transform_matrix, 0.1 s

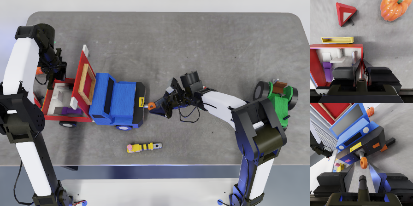R 333 -8 57, -6 87 -48, 82 -23 -52, 41. L 441 338 101, 0 0 -100, 100 -5 0, 4. Camera 9 -5 835, 41 -1 -91, -1 -100 1
right matrix: 0.564 0.824 -0.057 0.333 0.426 -0.232 0.875 -0.008 0.707 -0.518 -0.481 0.057; gripper: 0.041
left matrix: 0.053 0.999 0.002 0.441 0.999 -0.053 -0.001 0.338 -0.001 0.002 -1.000 0.101; gripper: 0.004

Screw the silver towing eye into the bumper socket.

right matrix: 0.380 0.922 0.076 0.340 0.445 -0.255 0.859 -0.011 0.811 -0.293 -0.507 0.059; gripper: 0.046
left matrix: 0.053 0.999 0.002 0.441 0.999 -0.053 -0.001 0.338 0.000 0.002 -1.000 0.101; gripper: 0.000
